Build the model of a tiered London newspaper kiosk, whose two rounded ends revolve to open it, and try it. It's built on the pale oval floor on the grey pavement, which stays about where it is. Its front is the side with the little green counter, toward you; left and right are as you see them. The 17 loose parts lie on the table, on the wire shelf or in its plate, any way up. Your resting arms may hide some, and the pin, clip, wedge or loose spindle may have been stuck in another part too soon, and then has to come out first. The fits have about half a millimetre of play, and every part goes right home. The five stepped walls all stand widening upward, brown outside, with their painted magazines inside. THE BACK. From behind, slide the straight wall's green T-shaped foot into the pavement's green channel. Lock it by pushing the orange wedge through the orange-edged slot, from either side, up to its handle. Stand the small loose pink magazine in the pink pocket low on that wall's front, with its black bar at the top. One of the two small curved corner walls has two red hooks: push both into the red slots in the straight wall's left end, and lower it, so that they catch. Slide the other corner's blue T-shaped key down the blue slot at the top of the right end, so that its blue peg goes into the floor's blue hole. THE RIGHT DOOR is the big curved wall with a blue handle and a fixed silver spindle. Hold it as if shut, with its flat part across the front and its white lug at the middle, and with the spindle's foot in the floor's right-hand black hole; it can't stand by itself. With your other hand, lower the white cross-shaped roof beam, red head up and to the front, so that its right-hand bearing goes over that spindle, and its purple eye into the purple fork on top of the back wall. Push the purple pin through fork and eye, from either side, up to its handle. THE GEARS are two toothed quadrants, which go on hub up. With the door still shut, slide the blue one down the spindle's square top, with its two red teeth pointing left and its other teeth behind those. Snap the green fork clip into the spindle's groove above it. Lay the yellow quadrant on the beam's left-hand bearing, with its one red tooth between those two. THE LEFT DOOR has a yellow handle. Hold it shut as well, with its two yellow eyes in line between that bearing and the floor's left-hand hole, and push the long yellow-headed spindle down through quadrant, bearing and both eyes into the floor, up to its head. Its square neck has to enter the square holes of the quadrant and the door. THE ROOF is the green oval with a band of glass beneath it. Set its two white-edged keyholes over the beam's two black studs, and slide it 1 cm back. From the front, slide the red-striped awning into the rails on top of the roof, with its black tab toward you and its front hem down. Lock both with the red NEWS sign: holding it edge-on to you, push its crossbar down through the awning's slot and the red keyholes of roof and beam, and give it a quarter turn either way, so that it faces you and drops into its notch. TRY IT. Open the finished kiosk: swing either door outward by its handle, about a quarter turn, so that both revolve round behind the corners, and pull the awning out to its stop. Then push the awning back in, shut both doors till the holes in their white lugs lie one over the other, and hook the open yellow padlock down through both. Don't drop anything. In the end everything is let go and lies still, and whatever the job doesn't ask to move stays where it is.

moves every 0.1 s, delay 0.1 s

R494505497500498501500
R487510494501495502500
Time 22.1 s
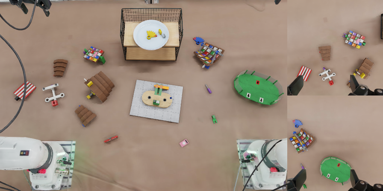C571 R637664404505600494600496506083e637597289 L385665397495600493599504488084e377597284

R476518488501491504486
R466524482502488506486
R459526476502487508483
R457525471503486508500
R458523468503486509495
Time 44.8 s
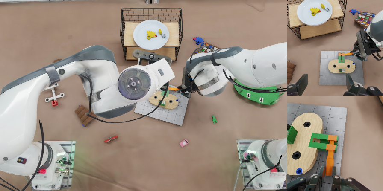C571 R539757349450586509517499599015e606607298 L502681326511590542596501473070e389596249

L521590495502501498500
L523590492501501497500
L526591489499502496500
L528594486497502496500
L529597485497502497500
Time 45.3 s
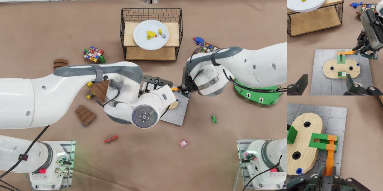C571 R539757349450586509517499599015e606607298 L506713325512586550596503472070e397598274

L525582488
L522565492
L518535498
L514512503503499498500
L510497506504499498500
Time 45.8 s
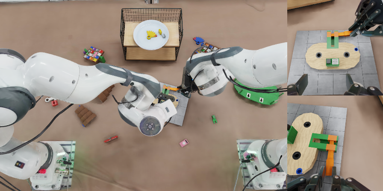C571 R539757349450586509517499599015e606607298 L512742319513589545596501471070e409611298

L507492506505499498500
L505492505504500499500
L504493504504500499500
L502495503503500499500
L500496502
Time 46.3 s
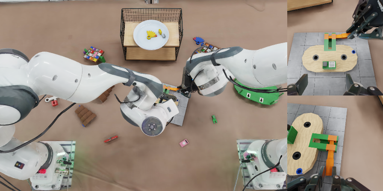C571 R539757349450586509517499599015e606607298 L514741320514587547596500471070e410612298

L499497502
L498498502
L498497502
L498498501
L499499500
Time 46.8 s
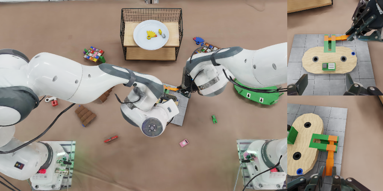C571 R538757348450586509516499599015e606607298 L514740321514587548596500471070e410612298

L498500499
L498501498
L498501498
L498501499
L498501499
L498501499
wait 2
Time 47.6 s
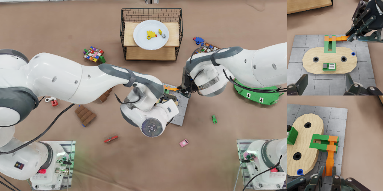C571 R538757348450586509517500599015e606607298 L514740321514586548596500471070e410612298

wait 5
L500503502
L501506504
L502511507
L504515509499502500500
L506518508
L508520506
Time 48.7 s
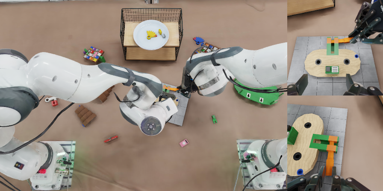C571 R538757348450586509517500599015e606607298 L513741324514586549596501471070e410612298

L509523504
L511524502497501499500
L513524502497501499500
L515524503497501499500
L516524504
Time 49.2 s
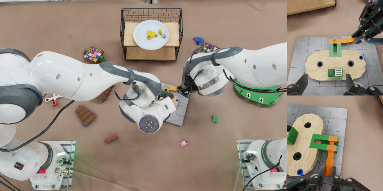C571 R538757348450586509517500599015e606607298 L512745327514586550596502470070e411613300

L516524505
L516523504
L516523504
L515520502
L515518501
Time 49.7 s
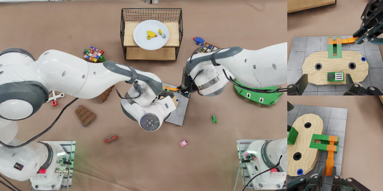C571 R538757348450586509517500599015e606607298 L513749329514586549595501470070e413616302

L514516500
L513514499
L513513499
L512512499
L512512499
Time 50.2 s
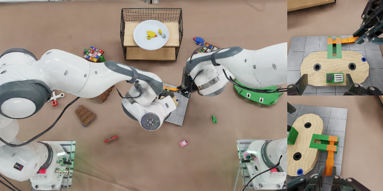C571 R538757348450586509517500599015e606607298 L513750329514586549595501470070e414618304

L510512499
L507512498
L504509498
L501504499
hold
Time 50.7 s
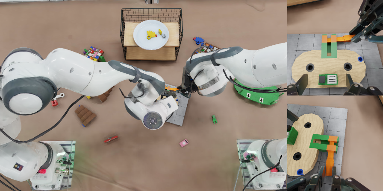C571 R538757348450586509517500599015e606607298 L516754329515587547595500470070e415621306

L499495501
L498494501
L498495501
L497495500
L497495501
L497495501
L497495501
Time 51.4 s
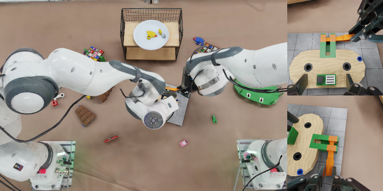C571 R538757348450586509517500599015e606607298 L517754329515587547595499470070e416622306

L497496500
L496498499
L495500499
L495501498
L496501499
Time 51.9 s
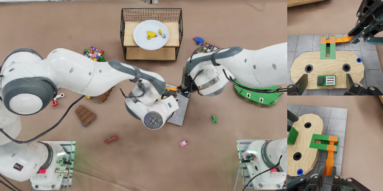C571 R538757348450586509517500599015e606607298 L517753329516587548595500470070e415621306

L498501500
hold
hold
hold
L500500501500500500460
L500500500500500500460
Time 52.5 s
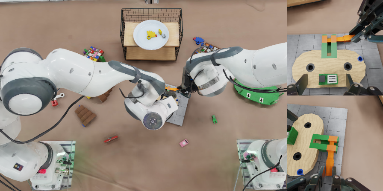C571 R538757348450586509517500599015e606607298 L516753329515587548595500470070e415621305

L500500500500500500460
L500500500500500500460
L500500500500500500461
L499500501500500500465
L499500501500500500465
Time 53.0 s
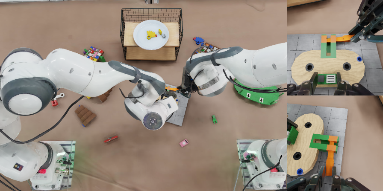C571 R538757348450586509517500599015e606607298 L516753329515587548595500469035e415621305

L499500501500500500465
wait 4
L499502501
L499504501
L499504501
L499504501
L499504501
L499504501
L499504501
L499504501
L499504501
L499504501
R500502501 L498504501500499500490
R500504500 L497504501
R500503500 L495504501500497500490
R500503500 L494504501500497500490
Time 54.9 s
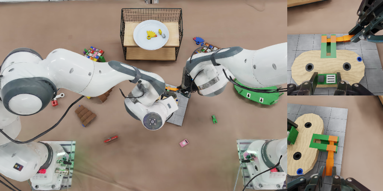C571 R538757348450586509517499599015e606607298 L516753329516586548595500469035e415621305

R500502501 L493504501500496500490
R500501501 L492504501499496500490
R500500501 L490504501499495501490
L489504501499494501490
R500501500 L488504501499494501490
R500502500 L487504501499493501490
R500503500 L485504502499493501490
R500504500 L484504502499492501490
R500503500 L483504502499492501490
R500503500 L482504502499491501490
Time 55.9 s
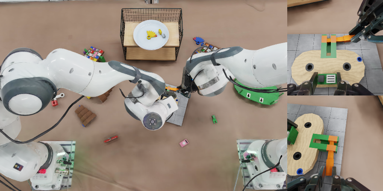C571 R538757349450586509517499599015e606607298 L516753329516586548595500470035e415621305

R501502500 L481504502499491501490
R501501499 L480504501499491501490
L479504501499491501490
R502500499 L478504501499490501490
R502501498 L478504501499490501490
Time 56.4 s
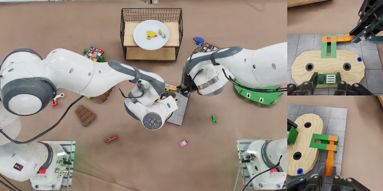C571 R538757349450586509517499599015e606608298 L516753329515586548596500471035e415620305

R503502498 L477504501499490501490
R503502498 L476504500499489501490
R504502497 L476504500499489501490
R504502497 L475504500499489501490
R505502497 L475504500499489501490
